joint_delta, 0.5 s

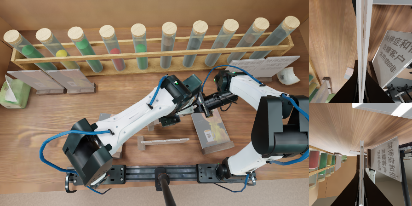R joints 1 107 59 -64 -56 62, 240 -110 106, -21 82 -52, -96 -26 -2, 6. L joints -53 108 91 -76 -2 23, 213 -13 143, -2 7 -100, -96 -27 0, 6. Camera 62 27 786, 31 -1 -95, -2 -100 0

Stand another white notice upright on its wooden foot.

R506477535472543514494 L505464464546511492494
